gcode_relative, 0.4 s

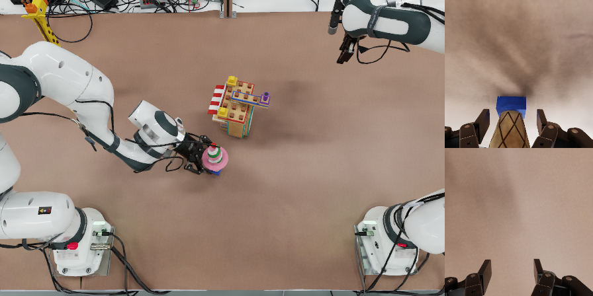R 579 -396 204, 0 1 -100, 96 -30 0, 57. L 224 73 30, -28 -64 -71, 91 -41 1, 63. Camera -89 23 1038, 35 1 -94, 0 -100 -1

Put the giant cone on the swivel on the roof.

T1 G91 G1 X0.0 Y0.0 Z0.0 A0.0 B0.0 C0.0 S56.7
T2 G91 G1 X-0.6 Y-0.1 Z-0.1 A-0.3 B0.0 C0.2 S53.4
